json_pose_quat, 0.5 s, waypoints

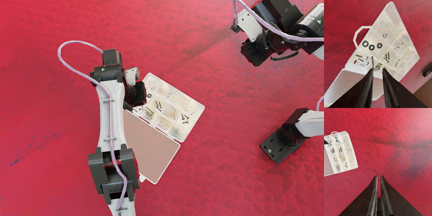R 271 -288 245, 37 -1 -93, 7 -100 4, 7. L 387 9 63, -20 -32 -93, -47 -80 37, 18. Camera 125 126 923, 23 -18 -96, -62 -79 0
{"right": {"position": [0.271, -0.288, 0.245], "rotation": [0.015, 0.981, 0.041, 0.191], "gripper": 0.007}, "left": {"position": [0.387, 0.009, 0.063], "rotation": [0.183, 0.948, -0.256, -0.055], "gripper": 0.018}}

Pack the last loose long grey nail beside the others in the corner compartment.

{"right": {"gripper": 0.006}, "left": {"position": [0.388, 0.013, 0.038], "rotation": [0.181, 0.949, -0.252, -0.059], "gripper": 0.020}}
